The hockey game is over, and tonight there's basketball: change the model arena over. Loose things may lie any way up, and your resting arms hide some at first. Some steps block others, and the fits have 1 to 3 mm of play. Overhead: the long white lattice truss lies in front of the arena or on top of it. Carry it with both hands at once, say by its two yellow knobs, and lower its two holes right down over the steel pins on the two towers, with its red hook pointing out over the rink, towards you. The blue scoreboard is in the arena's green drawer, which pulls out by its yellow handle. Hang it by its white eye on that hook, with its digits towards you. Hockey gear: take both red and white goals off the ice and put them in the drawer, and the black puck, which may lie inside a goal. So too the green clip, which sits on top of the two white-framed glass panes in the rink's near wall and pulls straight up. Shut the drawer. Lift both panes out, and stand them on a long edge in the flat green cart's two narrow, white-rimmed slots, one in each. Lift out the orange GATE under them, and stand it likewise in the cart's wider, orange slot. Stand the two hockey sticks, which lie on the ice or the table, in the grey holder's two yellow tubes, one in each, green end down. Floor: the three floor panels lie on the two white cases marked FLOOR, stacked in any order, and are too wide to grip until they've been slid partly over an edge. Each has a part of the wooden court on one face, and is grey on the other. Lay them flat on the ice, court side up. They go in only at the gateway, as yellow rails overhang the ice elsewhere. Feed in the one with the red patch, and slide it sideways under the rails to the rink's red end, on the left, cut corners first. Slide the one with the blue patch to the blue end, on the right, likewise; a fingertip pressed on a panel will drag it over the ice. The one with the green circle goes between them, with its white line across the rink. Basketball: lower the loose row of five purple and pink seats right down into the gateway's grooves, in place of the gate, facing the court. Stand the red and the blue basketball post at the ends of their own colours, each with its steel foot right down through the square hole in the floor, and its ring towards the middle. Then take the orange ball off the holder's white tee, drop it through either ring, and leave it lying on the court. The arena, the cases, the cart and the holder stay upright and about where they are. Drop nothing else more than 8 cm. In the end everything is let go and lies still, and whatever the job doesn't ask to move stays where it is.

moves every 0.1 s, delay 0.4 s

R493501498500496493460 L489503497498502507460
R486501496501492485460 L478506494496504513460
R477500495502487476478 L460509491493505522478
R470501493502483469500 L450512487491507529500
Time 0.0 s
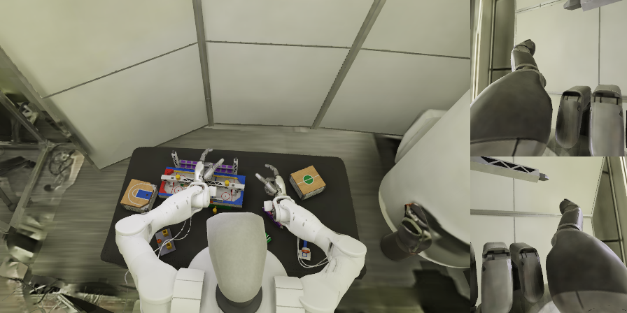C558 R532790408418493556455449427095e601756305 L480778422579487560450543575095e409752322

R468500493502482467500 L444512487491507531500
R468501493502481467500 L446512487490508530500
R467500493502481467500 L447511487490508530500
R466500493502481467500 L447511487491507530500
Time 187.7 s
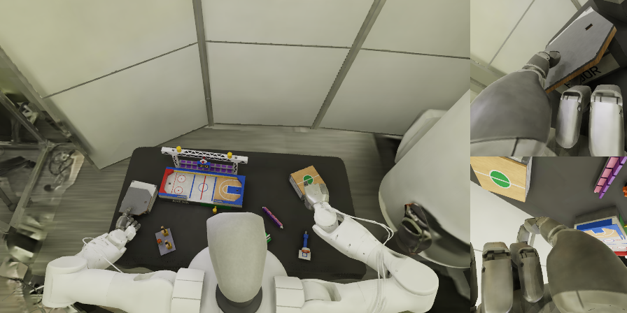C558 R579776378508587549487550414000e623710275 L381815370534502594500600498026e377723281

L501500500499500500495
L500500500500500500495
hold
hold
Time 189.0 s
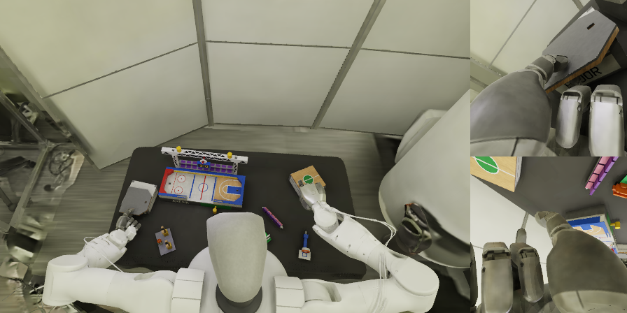C558 R571773378499585553502553415026e623709276 L381815370533501594500600499008e377722282

R442488496506464501500
R442487496505464501500
R443488497505466501500
R457492497504475501500
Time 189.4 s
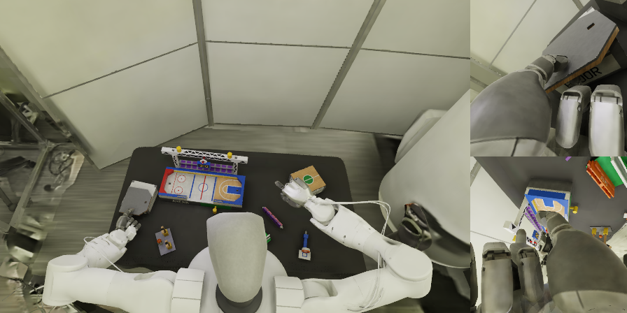C558 R547767376469580551542560432027e619704285 L381815370533501594500600499008e377722282

R471495497503483500500
R487498499501492500500 L500493500
R497500500e503509501 L500486500
Re506510498 L499477499
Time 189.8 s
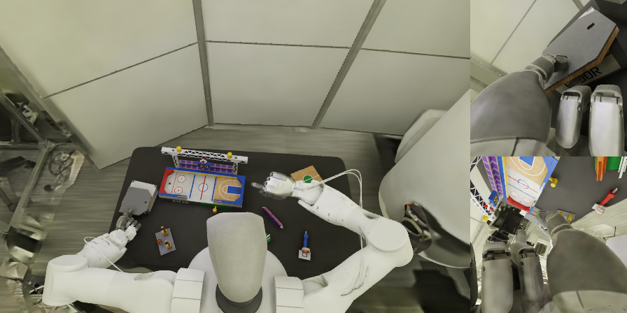C558 R523761375445575535567565465027e609700302 L381815370533501594500600499008e377723280

L500470499
L515461500500507499495
L532455501501514499495
L541460500501515497495
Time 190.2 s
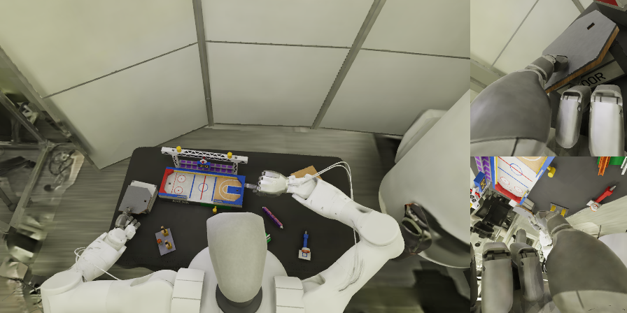C558 R518760374441575530570566473027e606701307 L381812370534501594499600499008e376728270

L547466500501515496495
L552473500500515495495
Re503506499 L555478499499515494495e497490511
Re504507498 L558483498499515492495e496489517
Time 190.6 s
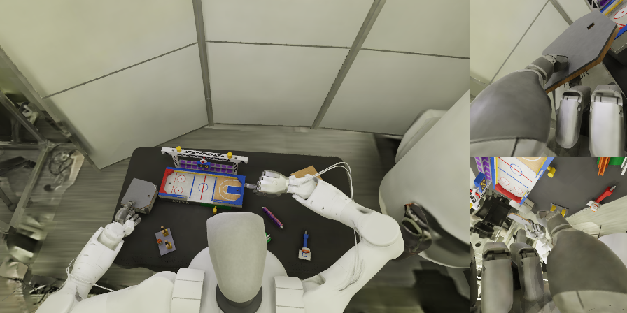C558 R518760374441575530570566473027e607702307 L391793371546500589501600500008e378730256

L560488497499515491495
L560492496499514491495
L561495495499514490495
L561498495498514489495
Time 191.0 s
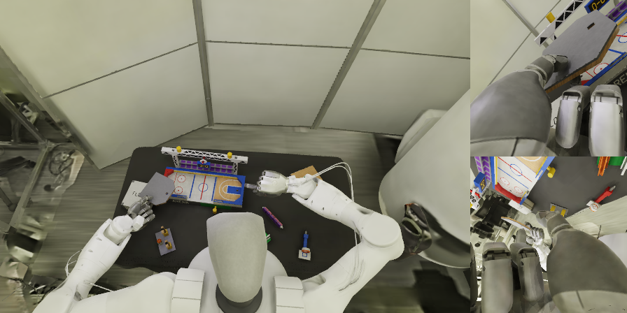C558 R518760374441575530570566473027e607703306 L414782372565495576510600499008e377727258

L561500494498513488495
L562502493498513487495
L562504493497513486495
L561504492497513484495
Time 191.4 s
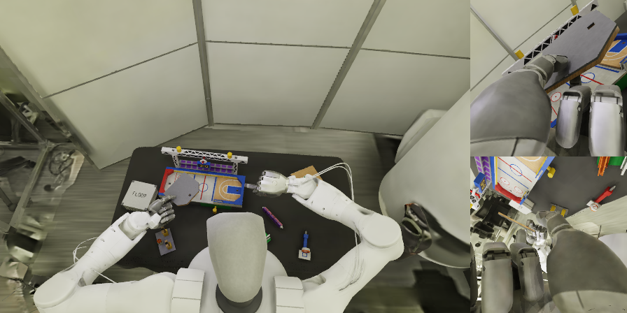C558 R518760374441575530570566473027e608704306 L440779371578485561524597494008e377724270

L562504491497512483495
L561504492496511481495
L560503492495512479495
L545501494496509483495e529525532
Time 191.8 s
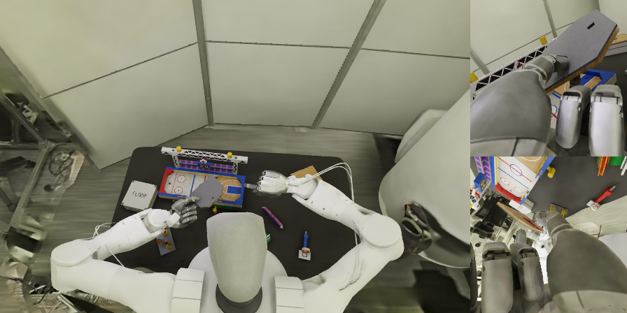C558 R518760374441575530570566473027e608704306 L467780369583469546542589485008e381721293

L531500496497505487495e520522518
Re502505499 L514501499499502494495
Re502505499 L504500498
hold
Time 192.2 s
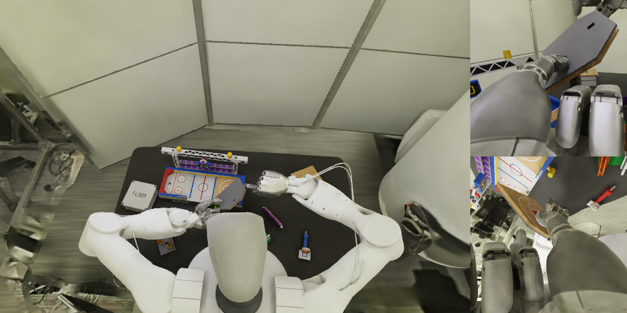C558 R518760374441575530570566473027e608704306 L491781367577447535562573472008e393726316

hold
hold
R496505502501500500500
R492510504502501501500
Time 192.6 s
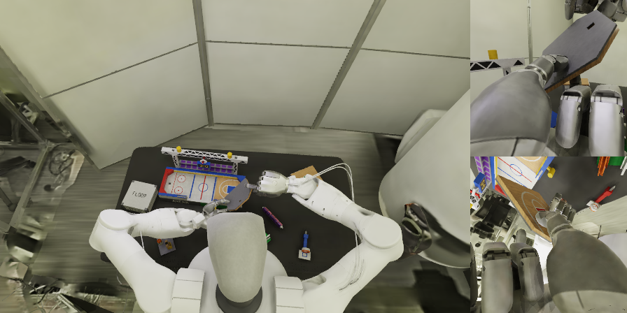C558 R518760374441575530570566473027e608705306 L497781366574442534567567470008e397731320

R488514505
R486516507
R490511504
R495505501
R498501501
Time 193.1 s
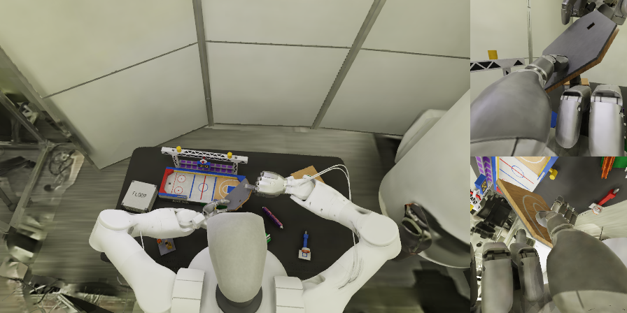C558 R516763375441574532569567474027e607706308 L497781366574442534567568469008e397731320

Re502505499
Re503505498
hold
hold
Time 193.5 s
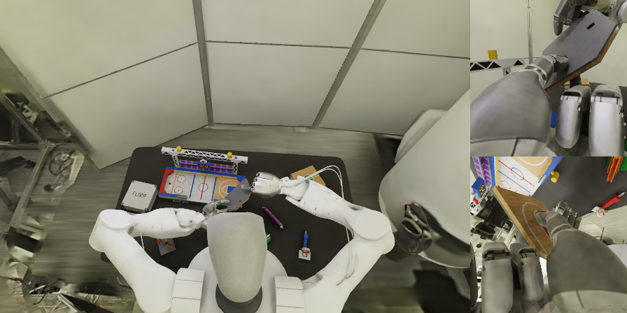C558 R513767377441574532569567474027e604708312 L497781366574442534567568469008e397731320

R500500500500500500472
R500500500500500500472
R500500500500500500495
hold
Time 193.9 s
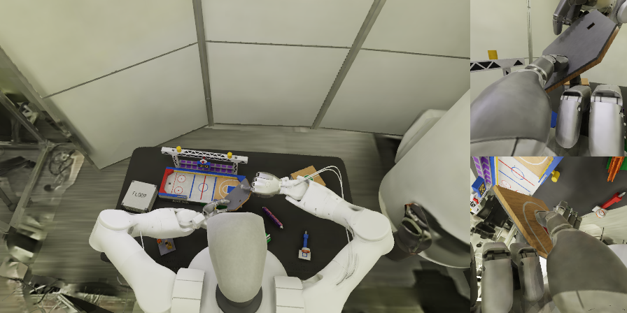C558 R513767377441574532569567474027e605709312 L497781366574442534567568469008e397731320

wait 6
L500500500500500500524
L500500500500500500524
L500500500500500499516
hold
hold
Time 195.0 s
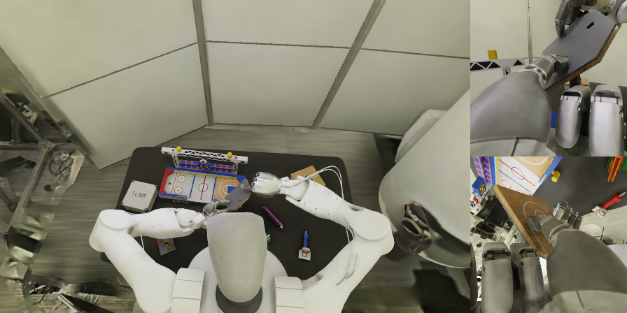C558 R513767377441574532569567474006e605709312 L497781366574442534567568469009e397731320

hold
hold
L493506497
L486512494
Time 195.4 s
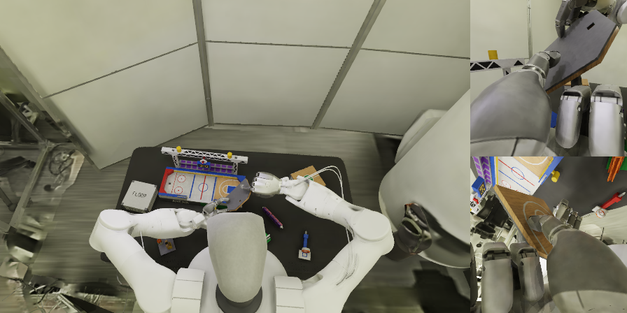C558 R513767377441574532569567474006e605709312 L497781366574441534568567470026e397731319

L484510482
L485504471
L490483482501501501500
L495463496503502502500
L490475505516509507500
Re503506498 L484492510527516512500
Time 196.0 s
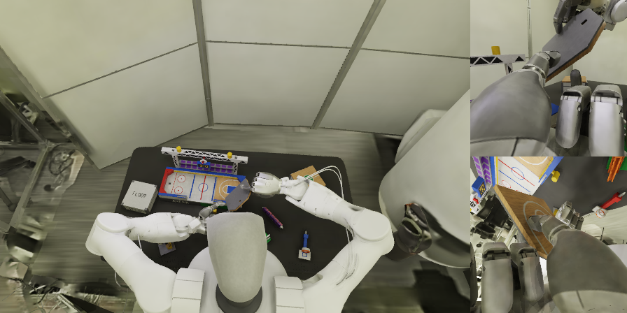C558 R513767377441574532569567474006e605709312 L493784362574441533568567469026e395732317

Re503507498 L483499512529515515500
L484499512530514515500
L485500511530513516500
L485501511530511517500
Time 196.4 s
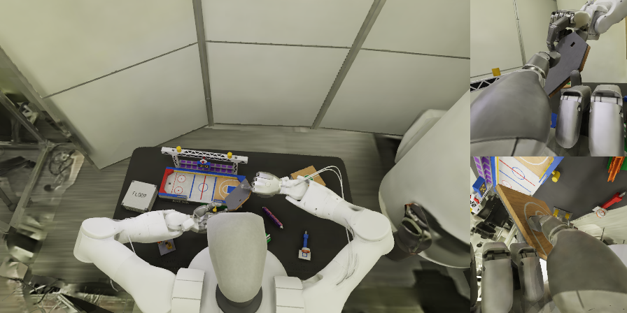C558 R513767377441574532569567474006e605709311 L488775358581444516558577475026e389725311

L484502512531509517500
L484503512531508517500
L485504512531506518500
L485505511531505518500
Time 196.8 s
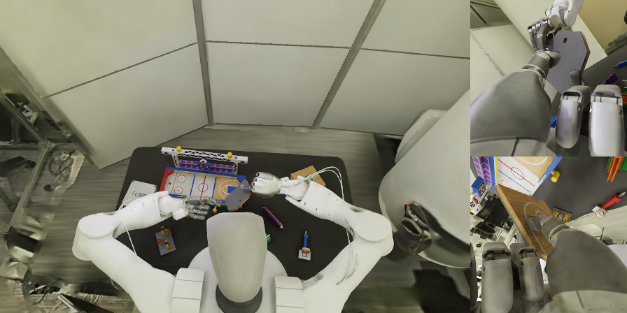C558 R513767377441574532569567474006e606711311 L481775363591464480537593499026e389721311

L485506511531505518500
L485507511532504518500
L485507510532503518500
L485508510531502518500
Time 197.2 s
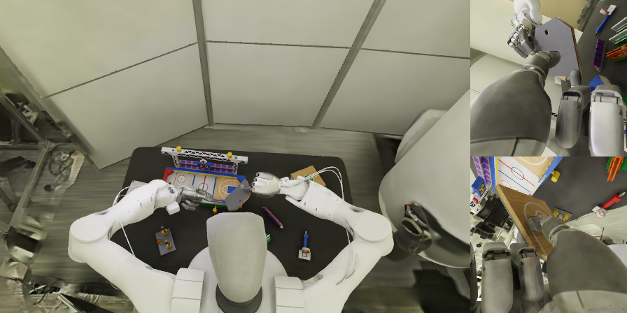C558 R513767377441574532569567474006e606711311 L474777368592505461512591540026e388717309

L486509510531501518500
L486509510531501517500
L489506507522501512500
L493504504514500508500
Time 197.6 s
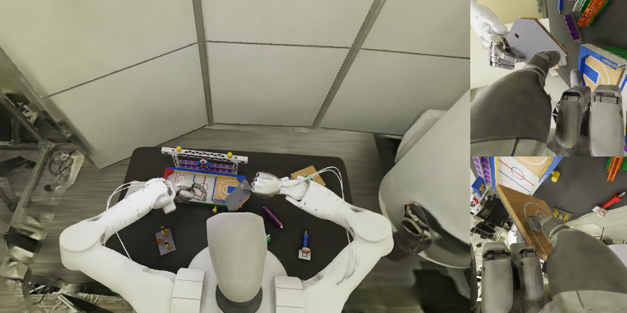C558 R513767377441574532569567474006e606711311 L468779372581549468493563577026e384715303

R496504501495507501497e502506499 L497502502507500504500
R492508501490513503497e502507499
R486514501483520504497
R481518502478525504497
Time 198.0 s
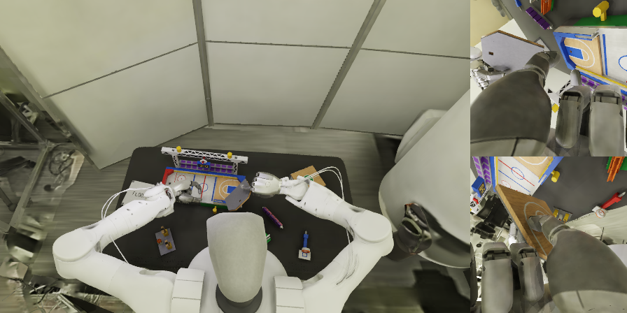C558 R513767377441574532569567474006e606711311 L462783376564577494483521596026e382716297

R479520502475525502497
R479520502473524501497
R478520501471521499497
R477521501469518497497
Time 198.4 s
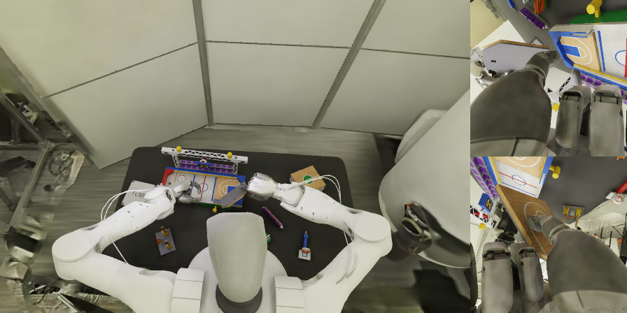C558 R508771378445578531556562445006e605713312 L461783376562578497483517597026e381716296

R476521502469514494497
R475521502468511493497
R481515501476506494497
R487510500484502496497
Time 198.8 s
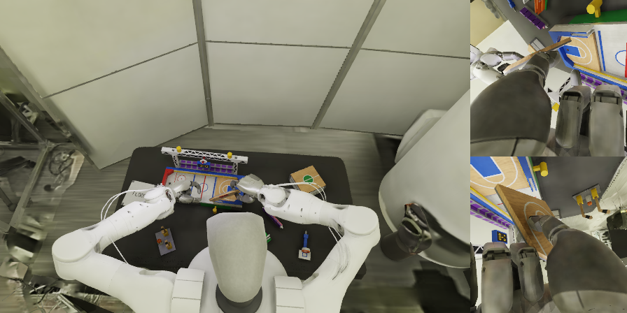C558 R501779379454587516533534412006e599714318 L461783376562578497483517597026e381716296

R494505500493500498497
R497501499
R500500500
hold
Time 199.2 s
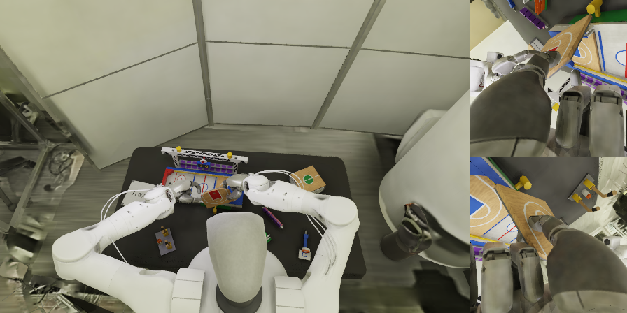C558 R491788379464591482518488402006e585716327 L461783376562578497483517597026e381716296

hold
L505505500499500502500
L510510501498500504500
L513514500498500503500
L514516499
L509512498
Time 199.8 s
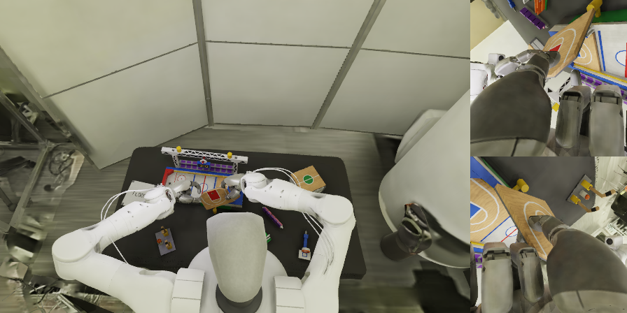C558 R490789379465591479518484403006e583716328 L461783376562578497483517597026e381716296

L504506499
L501502500
hold
hold
